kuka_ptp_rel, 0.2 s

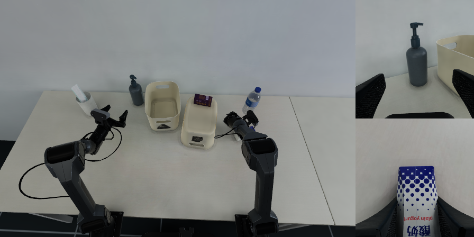R joints 10 128 -85 -42 54 105, 448 -349 29, 18 -53 -83, -94 -33 1, 45. L joints 16 117 -48 39 -64 -10, 492 315 160, 94 -31 -12, -31 -95 -1, 92. Camera -81 -6 952, 56 2 -83, 2 -100 -1

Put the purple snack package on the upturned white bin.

R: PTP_REL {A1 0.28, A2 -2.27, A3 -1.67, A4 3.17, A5 0.92, A6 -10.21}
R: GRIP(0.0)
L: GRIP(92.1)
